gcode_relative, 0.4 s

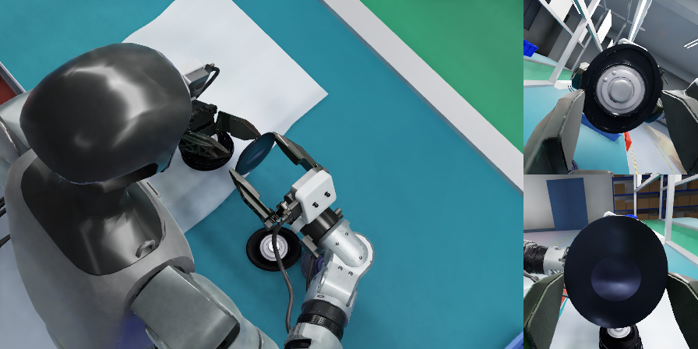R 208 8 190, -7 98 17, 99 9 -8, 68. L 201 39 189, 28 -86 42, -88 -5 47, 56. Camera -51 -319 1230, 22 27 -94, 78 -63 0

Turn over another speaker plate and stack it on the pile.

T1 G91 G1 X0.0 Y0.0 Z0.0 A0.0 B0.0 C0.0 S50.3
T2 G91 G1 X1.3 Y-4.9 Z1.6 A0.0 B0.0 C0.0 S54.8
